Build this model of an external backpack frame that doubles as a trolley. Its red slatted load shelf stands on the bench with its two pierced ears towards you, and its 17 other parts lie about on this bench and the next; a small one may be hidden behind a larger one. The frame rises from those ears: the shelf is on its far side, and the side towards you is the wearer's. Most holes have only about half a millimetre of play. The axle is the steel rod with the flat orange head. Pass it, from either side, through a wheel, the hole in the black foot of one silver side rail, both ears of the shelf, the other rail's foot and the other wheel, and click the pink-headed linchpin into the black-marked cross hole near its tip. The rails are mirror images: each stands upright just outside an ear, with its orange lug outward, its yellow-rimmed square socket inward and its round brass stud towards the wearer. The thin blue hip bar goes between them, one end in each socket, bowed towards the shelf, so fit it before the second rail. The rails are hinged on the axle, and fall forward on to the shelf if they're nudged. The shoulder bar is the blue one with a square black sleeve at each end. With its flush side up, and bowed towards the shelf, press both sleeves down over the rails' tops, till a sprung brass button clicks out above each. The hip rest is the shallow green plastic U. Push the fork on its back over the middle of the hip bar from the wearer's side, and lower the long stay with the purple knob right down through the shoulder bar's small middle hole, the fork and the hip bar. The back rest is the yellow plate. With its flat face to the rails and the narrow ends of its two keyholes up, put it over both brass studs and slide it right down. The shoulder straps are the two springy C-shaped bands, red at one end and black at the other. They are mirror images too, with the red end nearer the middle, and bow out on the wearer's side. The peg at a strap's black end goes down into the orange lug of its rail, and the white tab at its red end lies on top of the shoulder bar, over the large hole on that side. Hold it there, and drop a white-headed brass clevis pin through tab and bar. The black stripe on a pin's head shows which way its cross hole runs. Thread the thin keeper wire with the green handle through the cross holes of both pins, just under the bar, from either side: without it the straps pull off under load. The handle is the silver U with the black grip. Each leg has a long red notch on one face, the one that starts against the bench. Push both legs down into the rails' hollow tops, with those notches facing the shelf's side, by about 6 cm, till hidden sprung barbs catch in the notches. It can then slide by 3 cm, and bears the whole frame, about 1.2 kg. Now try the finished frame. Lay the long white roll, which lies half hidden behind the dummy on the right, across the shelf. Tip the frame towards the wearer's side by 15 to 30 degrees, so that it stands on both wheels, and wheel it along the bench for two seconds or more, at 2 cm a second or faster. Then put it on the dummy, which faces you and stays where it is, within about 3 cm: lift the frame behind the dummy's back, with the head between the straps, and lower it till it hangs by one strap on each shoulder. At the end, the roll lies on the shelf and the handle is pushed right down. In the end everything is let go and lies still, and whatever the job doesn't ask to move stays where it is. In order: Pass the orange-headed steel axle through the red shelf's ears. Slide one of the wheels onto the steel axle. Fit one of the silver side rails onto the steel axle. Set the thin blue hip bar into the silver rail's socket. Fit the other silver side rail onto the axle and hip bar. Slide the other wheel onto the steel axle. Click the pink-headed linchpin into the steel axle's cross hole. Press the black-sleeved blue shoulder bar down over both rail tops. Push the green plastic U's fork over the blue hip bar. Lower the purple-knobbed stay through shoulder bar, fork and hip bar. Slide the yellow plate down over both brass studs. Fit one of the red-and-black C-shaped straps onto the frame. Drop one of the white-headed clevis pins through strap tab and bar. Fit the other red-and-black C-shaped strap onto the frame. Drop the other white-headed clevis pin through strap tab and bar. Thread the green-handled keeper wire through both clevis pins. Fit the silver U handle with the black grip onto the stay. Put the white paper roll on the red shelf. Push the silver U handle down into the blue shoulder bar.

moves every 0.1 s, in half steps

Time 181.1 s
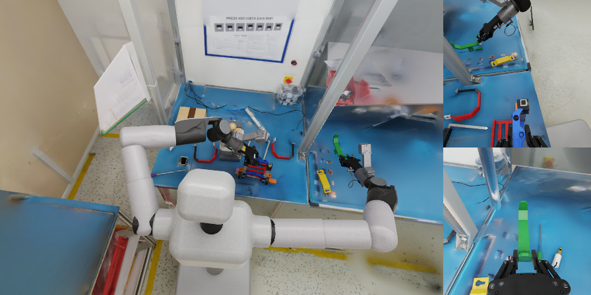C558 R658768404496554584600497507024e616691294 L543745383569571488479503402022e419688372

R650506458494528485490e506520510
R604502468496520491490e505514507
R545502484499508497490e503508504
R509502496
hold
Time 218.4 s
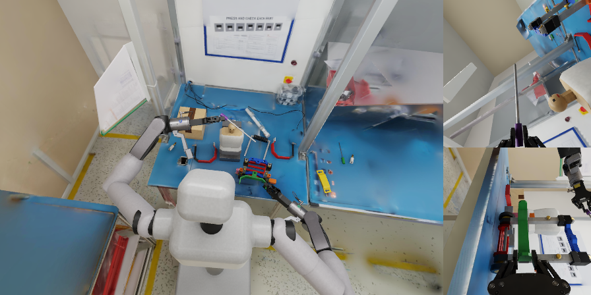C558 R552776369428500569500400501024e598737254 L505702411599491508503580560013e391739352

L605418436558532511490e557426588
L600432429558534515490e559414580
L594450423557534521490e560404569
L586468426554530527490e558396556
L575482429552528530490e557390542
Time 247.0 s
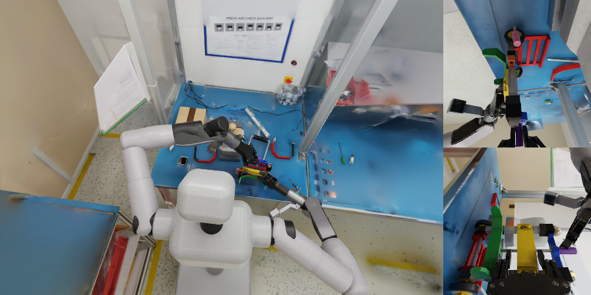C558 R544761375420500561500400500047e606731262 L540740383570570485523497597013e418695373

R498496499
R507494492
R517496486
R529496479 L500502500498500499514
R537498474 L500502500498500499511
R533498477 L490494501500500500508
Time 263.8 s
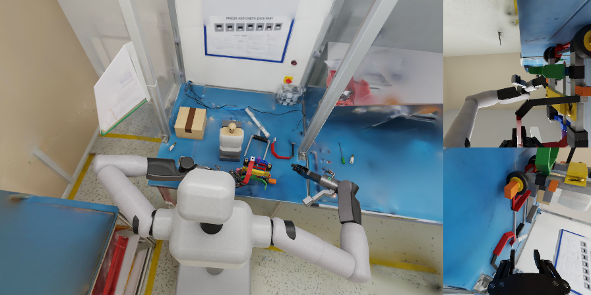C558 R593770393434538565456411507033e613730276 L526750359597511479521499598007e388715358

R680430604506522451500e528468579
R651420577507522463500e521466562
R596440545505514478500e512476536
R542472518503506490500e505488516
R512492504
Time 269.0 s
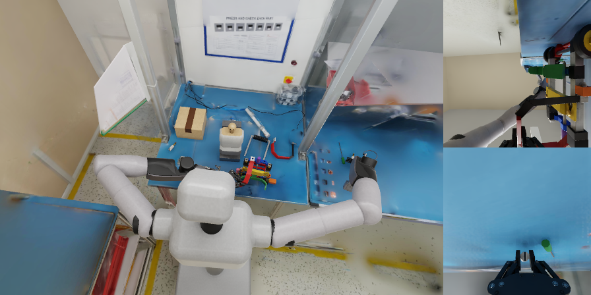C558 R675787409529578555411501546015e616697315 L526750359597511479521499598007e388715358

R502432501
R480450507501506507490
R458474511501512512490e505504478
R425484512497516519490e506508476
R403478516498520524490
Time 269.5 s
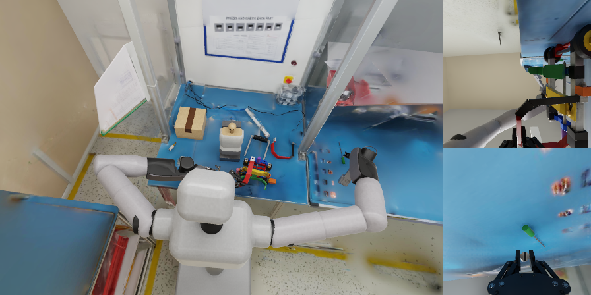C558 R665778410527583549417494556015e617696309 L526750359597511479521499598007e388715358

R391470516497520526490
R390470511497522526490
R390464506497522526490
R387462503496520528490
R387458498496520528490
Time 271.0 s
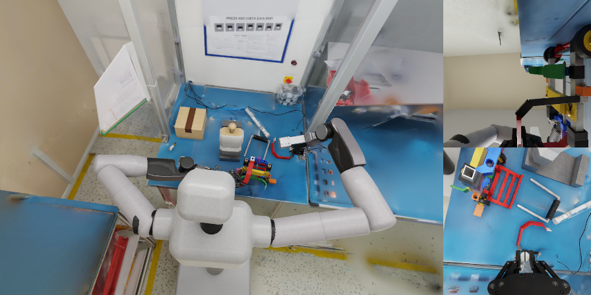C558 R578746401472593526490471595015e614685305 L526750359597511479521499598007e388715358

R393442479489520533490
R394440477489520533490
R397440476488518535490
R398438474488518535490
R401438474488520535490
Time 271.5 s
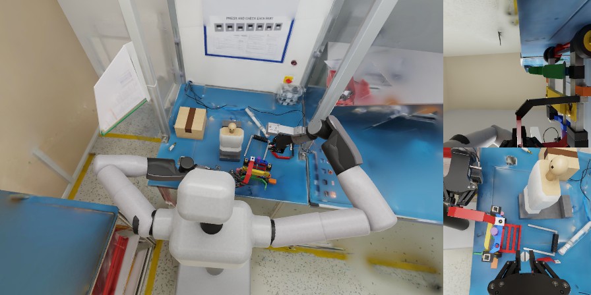C558 R550730394448582522516484597015e614684305 L526750359597511479521499598007e388715358

R410448465488516530490
R423458458487512527490
R442470464490508519490
R458478473492506514490
R478502486496502507490
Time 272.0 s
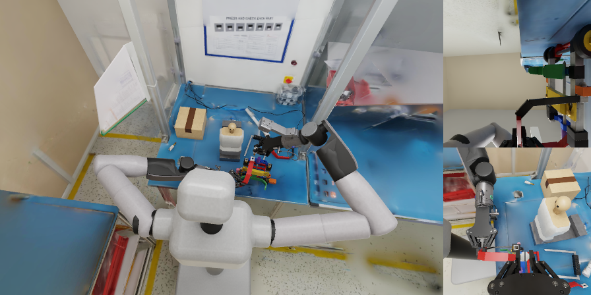C558 R534721386435573520527497596015e615686303 L526750359597511479521499598007e388715358

R495522497
R501528503
R502526501
R502516501
R502508501
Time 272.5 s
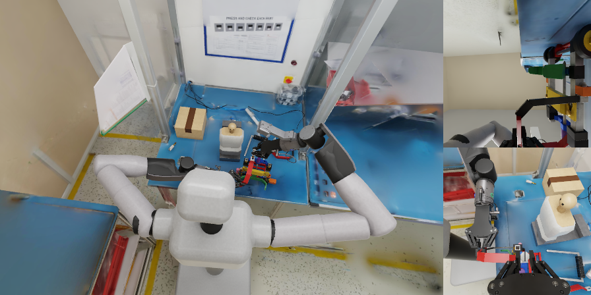C558 R533725385434573520526498597015e615689303 L526750359597511479521499598007e388715358

R503506504
R503504504
R504504502
R504504502
R504504502
R502502501
R501502503
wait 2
R501504503501502503490
R501508503501502507490
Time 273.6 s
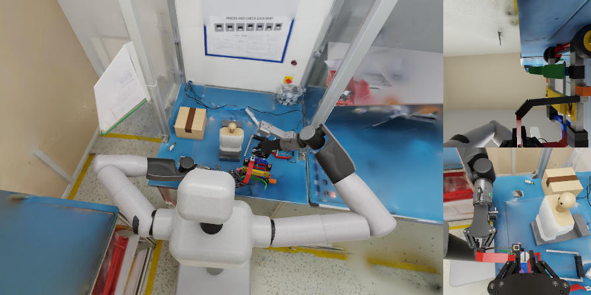C558 R533726385433572520527498596015e616690302 L526750359597511479521499598007e388715358

R500510500500500509490
R500510500501500507490
R502508501
R500504500
hold
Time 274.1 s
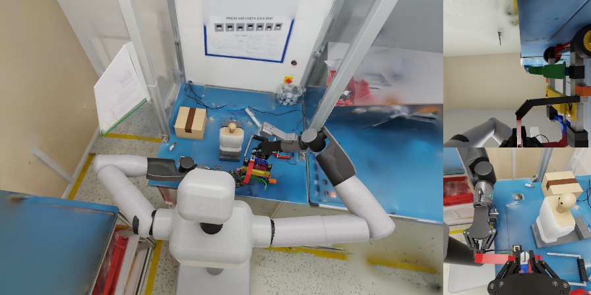C558 R533727385430569521527498596015e617693302 L526750359597511479521499598007e388715358

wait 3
R500508500
R502514501
R502518501
R500518500
R500514500
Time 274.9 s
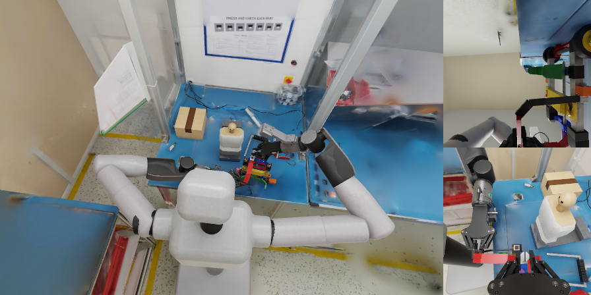C558 R533729386430568521527497596015e617694302 L526750359597511480520499598007e388715358

R501512498
R502512496
R499506497
hold
hold
R499510497
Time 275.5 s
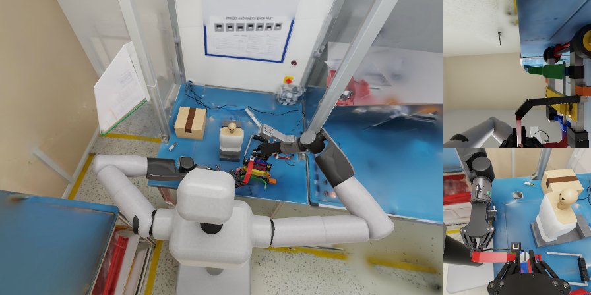C558 R534731386431569521527498596015e617695302 L526750359597511480521499598007e388715358

R499518497
R498522499
R498522499
R499514497
R501512498
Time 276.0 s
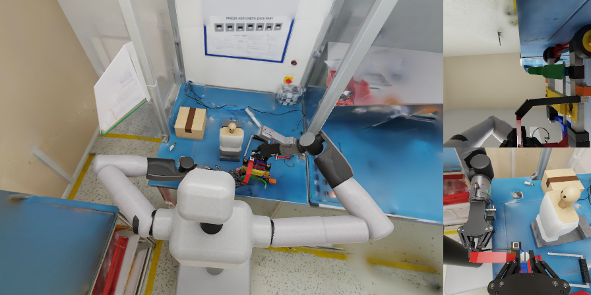C558 R533733386430568522527497596015e617696302 L526750359597512480521499598007e388715358

R502512496
R502512496
R502512496
R502512496
R502512496
R502512496
R502512496
R502512496
R502512496
R502512496
R502512496
R502512496
R502512496
R500504500492500498490
R498496504487500495490
R501506503489500494490
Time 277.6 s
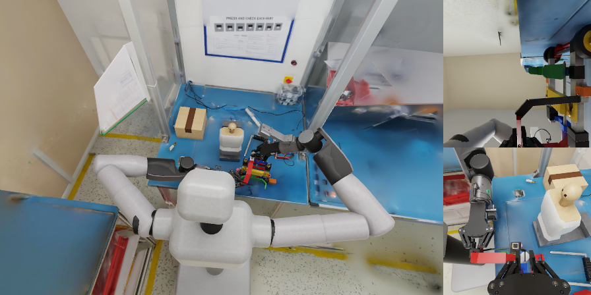C558 R533733386431570518527502596015e616692303 L526750359597512479521499598007e388715358

R502514501
R502512501
R502506501
hold
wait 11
R500500500500500500514
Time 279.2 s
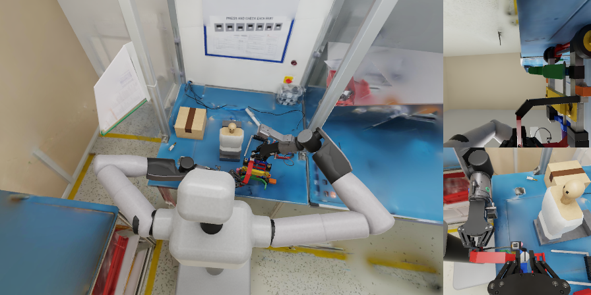C558 R533735387432571517527503596015e616691304 L526750359597511479521499598007e388715358

R500500500500500500507
hold
hold
hold
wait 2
R508492498
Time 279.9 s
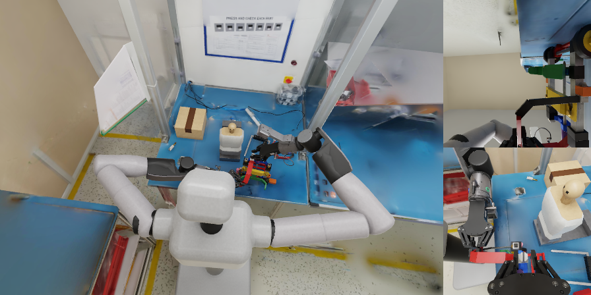C558 R533735387432571517527503596021e616691304 L526750359597511480521499598007e388715358

R515484497
R524472497 L498500499500500500514
R530468496 L498500499500500500510
R527470496 L488498501500500500507
R522474496 L478498504
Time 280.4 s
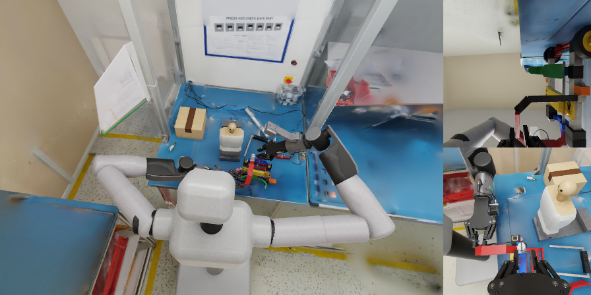C558 R539729385432571517527503596021e617693302 L525750359597512479521499598016e387714357

R513484498 L464496508
R504492502 L458494511
L462494511
L468494508
L482496504
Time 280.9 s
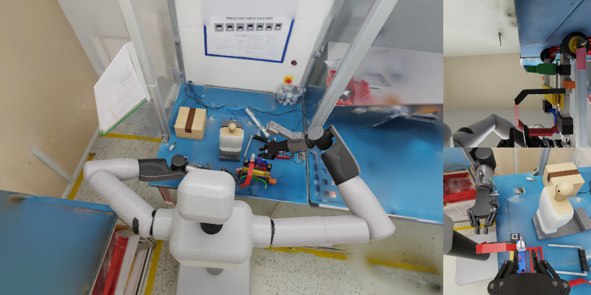C558 R540728385432571517527503596021e617694301 L517749361597512479521499598016e381713351

L492498502
hold
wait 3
R513506505499504502500
R525512509498508504500
R548524517497514505500
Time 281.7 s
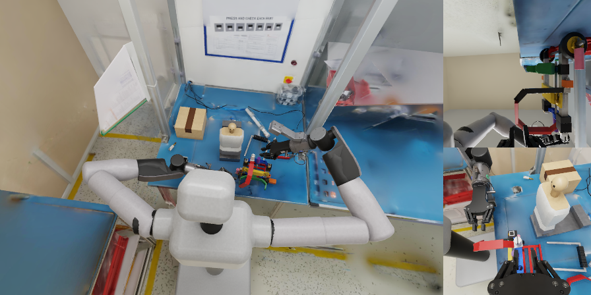C558 R544730386432570519531504595021e618697300 L516749361597512480521499598016e381713350

R565534524496520507500
R575556534494526511500
R578572537492526511500
R573586542490526510500
R568596546488526509500
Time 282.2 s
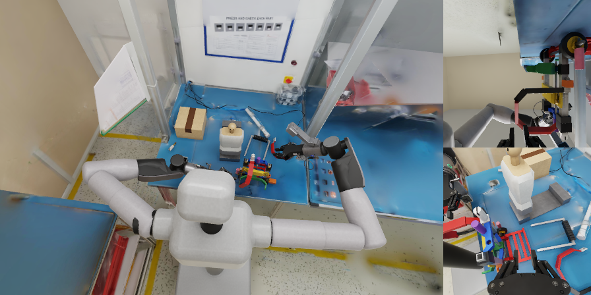C558 R562746396432566530550512586021e619709298 L516749361597512480521499598016e381713350

R560602548487524507500
R557608551486524501500
R550610554481522497500
R546616554481518494500e476430599
R536610547481514490500
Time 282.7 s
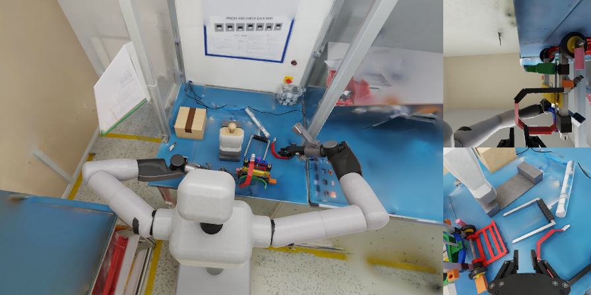C558 R574769411437569536565522573021e616695311 L516749361597512480521499598016e381713350

R526602537481512490500
R514572524486506492500
R510550515491504495500e493520535
R505524507e501520510
R502510501
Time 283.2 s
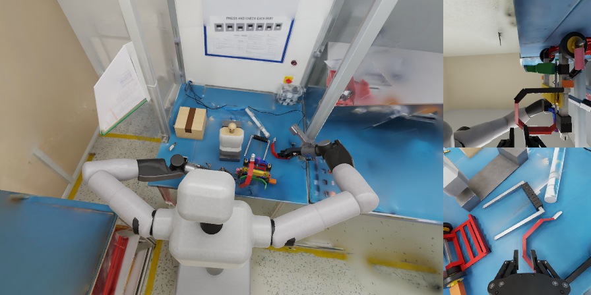C558 R577782416442574533570525567021e613695323 L516749361597512480521499598016e381713350

hold
hold
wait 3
R495508504
R489516508
R481524510
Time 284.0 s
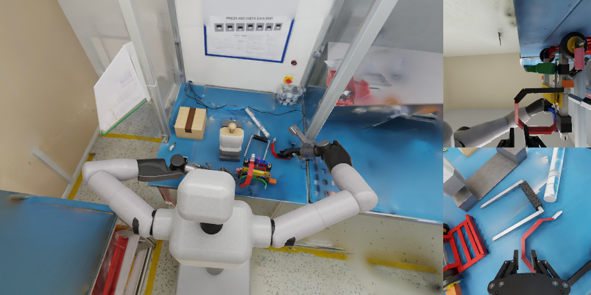C558 R576784418442574534570524567021e612696325 L516749361597512480521499598016e381713350

R478528511
R479526509e500526513
R480522507e502528508
R485518506
R489516503
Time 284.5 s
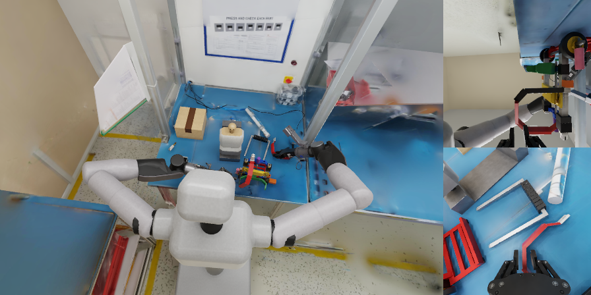C558 R572790420442574533570524567021e612700328 L516749361597512480521499598016e381713350

R494506503
R496500503
R499498502500498500479
R497498501500498500479
R496500500499498502490
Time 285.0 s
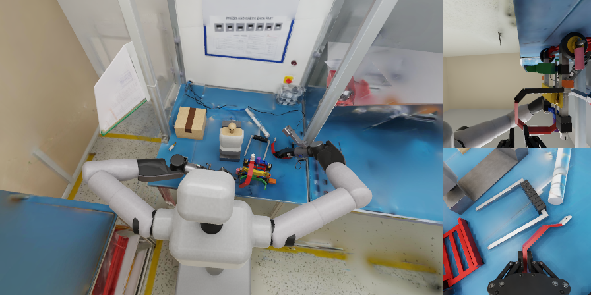C558 R572790420442574533570524567007e611700329 L516749361597512480521499598016e381713350

R498500499499500502495
R498500499500500500495e503508495
R496500498500500500495
R496500498
R496502498
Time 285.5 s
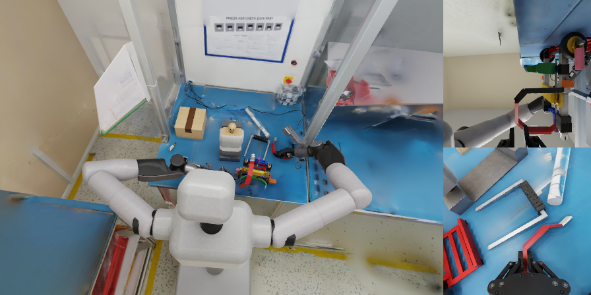C558 R572790420442574533570524567007e612701328 L516749361597512480521499598016e381713350

R496502498
R496502498
R497502496
R497502496
R496500498
R496500498
R496502498
R496502498
R497500496
R497500496
R496500498
R496484498
R496468498
R497444501
R497430501
R491442486507498513495
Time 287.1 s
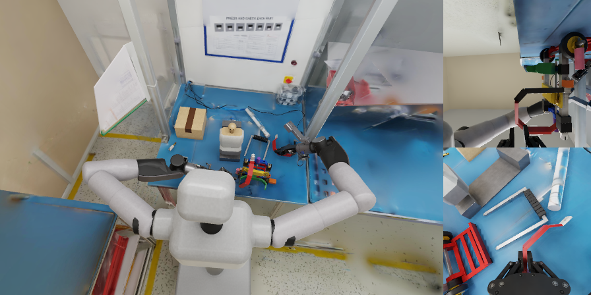C558 R571780419441574533569525567007e613699323 L516749361597512480521499598016e381713350

R482462470511496526495e522528451
R483470443513496539495e527546428
R480466428515496547495
R488458412516500550495
R495450404518502551495
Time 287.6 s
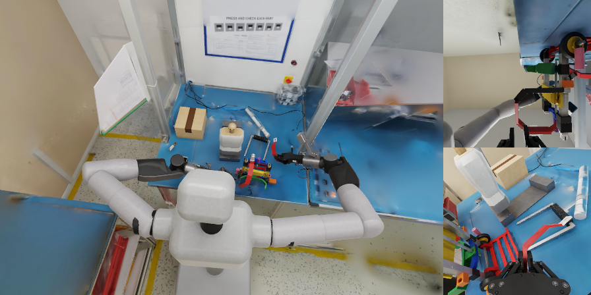C558 R567771406420547538557537573007e618708307 L516749361597512480521499598016e381713350

R498442399517506548495
R499442397513508543495
R493430403511508542495
R491424407509510541495
R488420409508510541495
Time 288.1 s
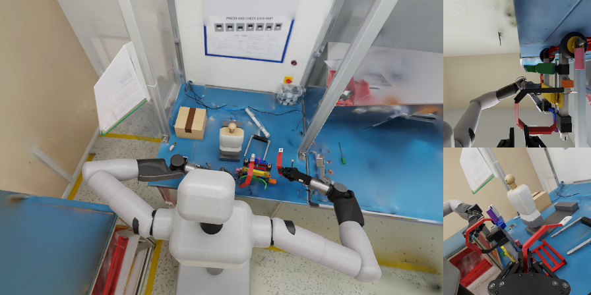C558 R566754378412505547543550575007e613722273 L516749361597512480521499598016e381713350

R488420414504510539495
R471418427499506536495
R453418436497502535495e439528419
R437432443495494531495e448528440
R434440450493490530495
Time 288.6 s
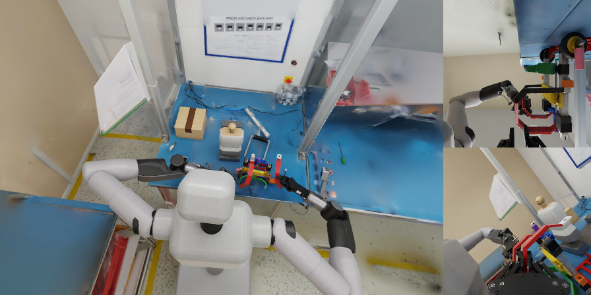C558 R556735361415480548526564572007e600729253 L516749361597512480521499598016e381713350

R440456463492488523495
R452470472493490517495
R463494489495494509495e482526490
R469516503e488534501
R474516511
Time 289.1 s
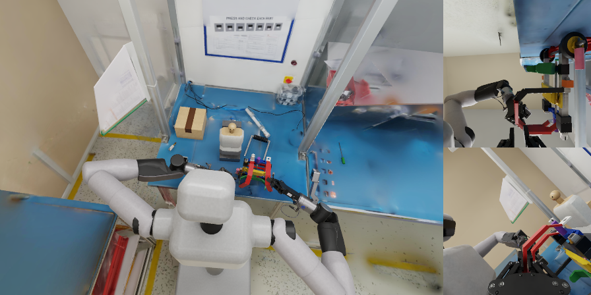C558 R546733358415474545516570570007e596732250 L516749361597512480521499598016e381713350

R474516511
R483508507
R493500501
R498496499
R498496499
R497496501
R497496501
R498498499
R498498499
R498496499
R498496499
R498496499
R498498499
R498498499
R496500498504500497495
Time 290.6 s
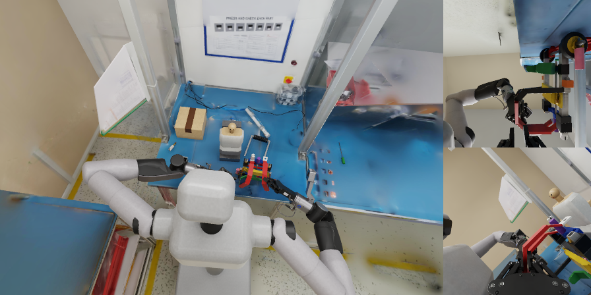C558 R543735359415474545516570570007e597733251 L516749361597512480521499598016e381713350

R494504499506500497495
R495502497
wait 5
R502500501
hold
hold
hold
hold
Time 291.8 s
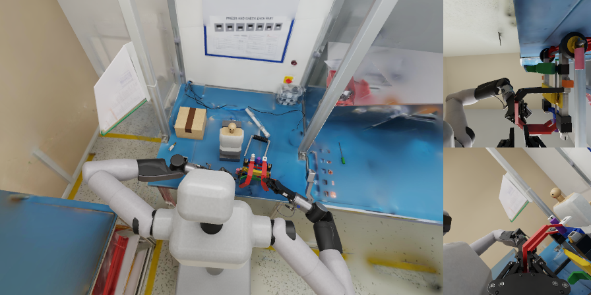C558 R543735359414474544517568572007e597734251 L516749361597512480521499598016e381713350

hold
R500508500
R500516500
R500512500
R500504500
hold
